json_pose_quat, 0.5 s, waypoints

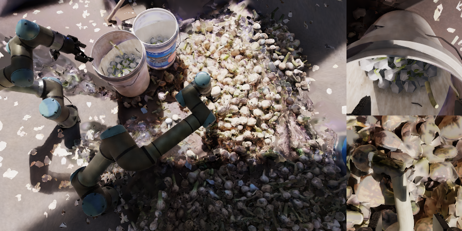R 853 -98 192, 24 0 -97, -14 99 -4, 58. L 374 361 426, 48 -2 -88, 3 100 -1, 88. Camera 448 -375 1352, 14 23 -96, 86 -52 0
{"right": {"position": [0.853, -0.098, 0.192], "rotation": [0.122, -0.070, 0.990, -0.011], "gripper": 0.058}, "left": {"position": [0.374, 0.361, 0.426], "rotation": [0.246, 0.011, 0.969, -0.009], "gripper": 0.088}}

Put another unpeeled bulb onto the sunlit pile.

{"right": {"position": [0.721, -0.086, 0.174], "rotation": [0.053, 0.118, 0.992, -0.004], "gripper": 0.068}}
